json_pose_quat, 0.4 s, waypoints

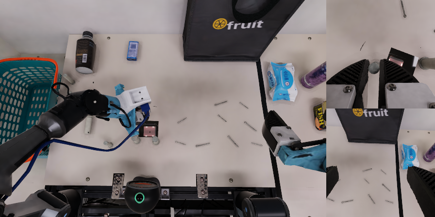R 199 -282 332, 77 2 -64, 4 -100 2, 96. L 283 49 60, 16 -47 -87, -94 -33 1, 13. Camera 107 -24 691, 29 1 -96, 1 -100 -1
{"right": {"position": [0.199, -0.282, 0.332], "rotation": [0.002, 0.904, 0.023, 0.426], "gripper": 0.096}, "left": {"position": [0.283, 0.049, 0.060], "rotation": [0.150, 0.789, -0.559, 0.207], "gripper": 0.013}}

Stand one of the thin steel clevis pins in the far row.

{"left": {"position": [0.285, 0.049, 0.052], "rotation": [0.147, 0.787, -0.559, 0.215], "gripper": 0.000}}
